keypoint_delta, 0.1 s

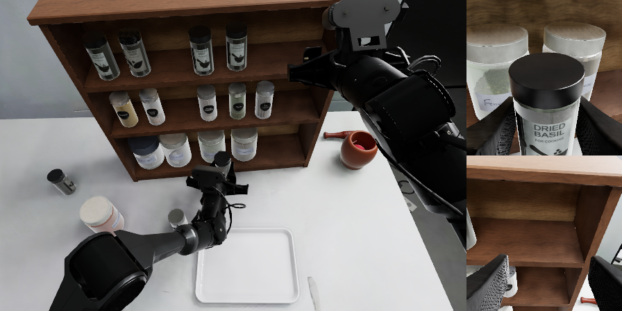R 152 273 397, -4 33 94, 100 -5 6, 63. L -40 649 428, 20 19 96, 98 -4 -20, 43. Camera 778, -2 81 58, 100 2 0

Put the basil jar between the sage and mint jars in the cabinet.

R500500500496500500505500500 L465440506501498492587497482
